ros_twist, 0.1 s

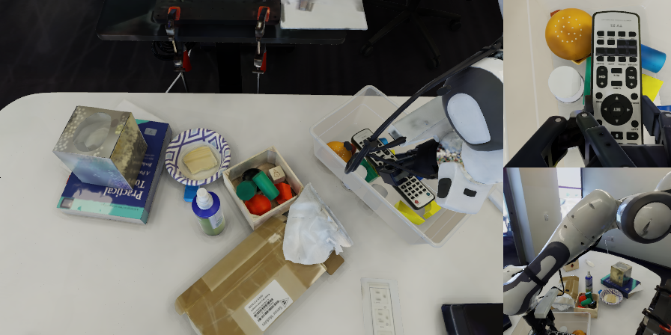R 501 360 80, -38 -24 -89, -54 84 1, 49. Camera 810 64 687, -45 0 -89, 1 100 0

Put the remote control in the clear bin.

twist: {linear: {x: -0.003, y: -0.002, z: -0.008}, angular: {x: 0.00, y: 0.00, z: 0.00}}
gripper: {position: 0.008}
